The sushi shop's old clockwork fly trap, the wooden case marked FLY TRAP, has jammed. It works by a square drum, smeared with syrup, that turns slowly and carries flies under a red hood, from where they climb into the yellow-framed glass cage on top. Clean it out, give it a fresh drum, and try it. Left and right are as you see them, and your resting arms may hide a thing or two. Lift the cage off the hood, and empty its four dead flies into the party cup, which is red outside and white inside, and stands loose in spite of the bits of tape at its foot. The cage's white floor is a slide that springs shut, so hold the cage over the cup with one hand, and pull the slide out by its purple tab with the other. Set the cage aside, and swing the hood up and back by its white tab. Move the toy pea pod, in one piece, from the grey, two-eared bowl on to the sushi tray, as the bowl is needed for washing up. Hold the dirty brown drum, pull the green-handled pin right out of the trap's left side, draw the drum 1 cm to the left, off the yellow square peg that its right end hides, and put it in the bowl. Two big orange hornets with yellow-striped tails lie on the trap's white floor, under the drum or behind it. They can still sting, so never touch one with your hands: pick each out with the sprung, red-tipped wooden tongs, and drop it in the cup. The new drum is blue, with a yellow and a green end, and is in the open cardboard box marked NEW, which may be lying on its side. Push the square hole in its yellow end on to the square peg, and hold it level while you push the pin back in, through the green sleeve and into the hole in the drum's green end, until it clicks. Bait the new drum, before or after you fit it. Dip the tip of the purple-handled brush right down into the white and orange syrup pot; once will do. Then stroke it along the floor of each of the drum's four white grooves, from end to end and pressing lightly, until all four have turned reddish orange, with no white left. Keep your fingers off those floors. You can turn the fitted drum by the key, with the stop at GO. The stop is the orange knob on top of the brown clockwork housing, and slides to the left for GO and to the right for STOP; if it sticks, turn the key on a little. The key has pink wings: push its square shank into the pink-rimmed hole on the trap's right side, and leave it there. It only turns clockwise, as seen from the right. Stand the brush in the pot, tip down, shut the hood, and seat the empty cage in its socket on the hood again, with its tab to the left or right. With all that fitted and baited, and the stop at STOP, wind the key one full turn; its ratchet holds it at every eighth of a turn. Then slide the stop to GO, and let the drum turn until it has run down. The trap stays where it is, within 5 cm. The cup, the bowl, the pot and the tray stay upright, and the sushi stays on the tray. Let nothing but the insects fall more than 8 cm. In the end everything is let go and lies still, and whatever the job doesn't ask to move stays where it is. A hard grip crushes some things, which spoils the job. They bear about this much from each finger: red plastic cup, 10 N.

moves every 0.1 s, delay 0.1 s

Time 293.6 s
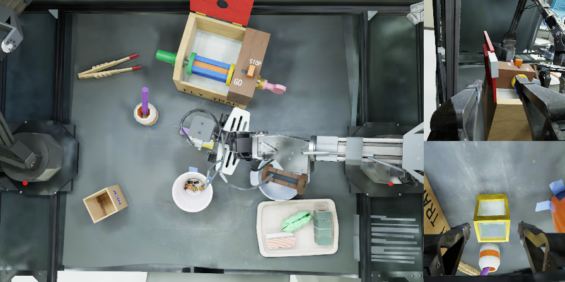C586 R499711264459591511470498405064 L476667346593500462463478410039

L498495506501503498500
L498492504502502498500
L497490504502500497500
L497490503502499497500
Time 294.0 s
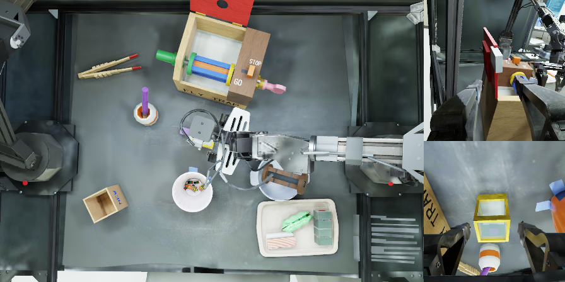C586 R499711264459591511470498405064 L476668347591500459460476412039

L497489502502499497500
L497488503502499497500
L498490502502500498500
L498491501
